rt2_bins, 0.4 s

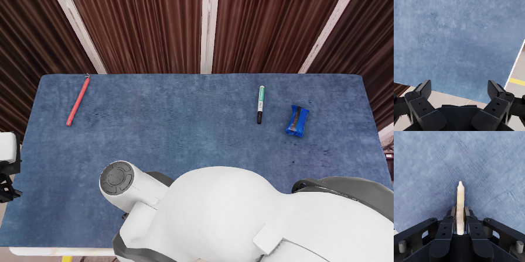R 315 151 22, 0 0 -100, 81 -59 0, 11. L 362 462 162, 0 1 -100, -97 -26 0, 85. Camera 181 -1 884, 40 0 -91, 1 -100 1

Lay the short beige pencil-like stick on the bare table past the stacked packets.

0 128 128 128 128 128 128 140 128 128 128 128 128 128 1
